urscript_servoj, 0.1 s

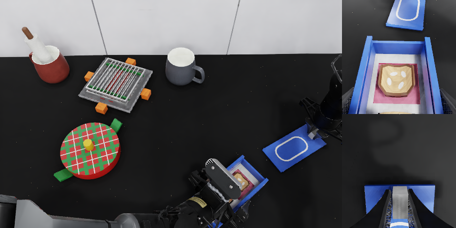R joints -15 111 -74 -8 53 52, 367 -419 20, 8 -15 -99, -86 -50 1, 14. L joints -76 117 -66 -70 -22 56, 207 -171 41, 52 -63 -57, -78 -63 0, 80. Camera 16 -37 628, 56 0 -83, 1 -100 0
servoj([-0.2543, 1.9294, -1.2845, -0.1464, 0.9173, 0.9014]) # right
rq_move(220) # right
servoj([-1.3320, 2.0371, -1.1510, -1.2195, -0.3887, 0.9691]) # left
rq_move(51) # left

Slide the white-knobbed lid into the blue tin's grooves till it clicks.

servoj([-0.2234, 1.8768, -1.3213, -0.1351, 0.9961, 0.8744]) # right
rq_move(255) # right
rq_move(71) # left
